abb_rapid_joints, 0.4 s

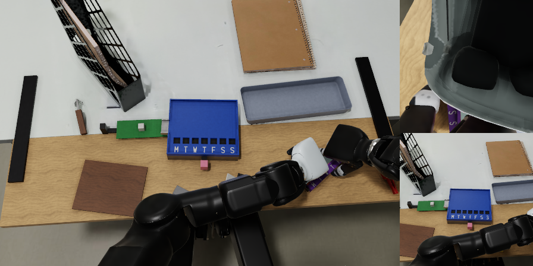R joints -84 -54 125 3 -7 5 -4, 449 -260 13, 12 10 -99, 74 65 16, 50, tips 10 34 210, 15 98 204, -3 54 137, -25 64 135, -47 75 135. L joints -62 -9 -62 27 62 2 -40, 405 -204 28, -7 -21 -97, 64 -76 12, 13, tips 9 60 193, 17 126 184, 25 88 133, 47 95 126, 69 106 120. Camera 119 51 891, 42 0 -91, -1 -100 0
T_ROB_R: MoveAbsJ [-84.1,-54.4,125.1,3.2,-7.3,5.3,-3.9], vmax, fine, tool0;
T_ROB_R: g_MoveTo 50.3;
T_ROB_R: Set_thumb [10.1,34.5,210.4];
T_ROB_R: Set_index [15.2,98.4,203.6];
T_ROB_R: Set_middle [-2.6,54.5,137.4];
T_ROB_R: Set_ring [-25.4,63.6,135.4];
T_ROB_R: Set_little [-47.4,74.8,135.2];
T_ROB_L: MoveAbsJ [-62.0,-9.1,-62.1,26.6,62.2,2.5,-40.2], vmax, fine, tool0;
T_ROB_L: g_MoveTo 12.8;
T_ROB_L: Set_thumb [8.8,59.5,193.3];
T_ROB_L: Set_index [16.8,126.1,183.6];
T_ROB_L: Set_middle [25.2,88.3,133.3];
T_ROB_L: Set_ring [47.0,95.1,125.8];
T_ROB_L: Set_little [68.8,106.4,120.1];

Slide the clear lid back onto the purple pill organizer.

T_ROB_R: MoveAbsJ [-84.1,-54.4,125.1,2.9,-7.3,5.2,-3.9], vmax, fine, tool0;
T_ROB_R: g_MoveTo 35.5;
T_ROB_R: Set_thumb [10.2,34.2,210.4];
T_ROB_R: Set_index [15.3,99.0,203.6];
T_ROB_L: MoveAbsJ [-62.1,-8.9,-62.4,26.5,62.2,2.6,-39.8], vmax, fine, tool0;
T_ROB_L: g_MoveTo 30.8;
T_ROB_L: Set_thumb [8.0,53.9,191.6];
T_ROB_L: Set_index [16.6,129.8,184.4];
T_ROB_L: Set_ring [47.0,95.1,125.7];
